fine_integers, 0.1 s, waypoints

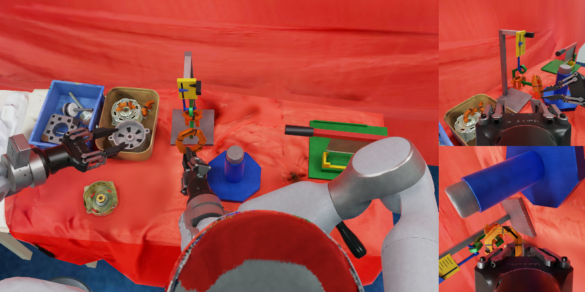R 475 158 80, 85 33 -42, -52 33 -79, 13. L 452 303 161, 61 -69 -37, -75 -66 -1, 45. Camera -33 21 1107, 46 5 -89, 12 -99 0
47516,15808,7982,-13201,15364,-4310,1330,45201,30268,16088,20773,-9449,14083,4508

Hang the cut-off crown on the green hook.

48481,15774,7774,-13154,15450,-4303,0,45198,30274,16080,20840,-9365,14094,4690
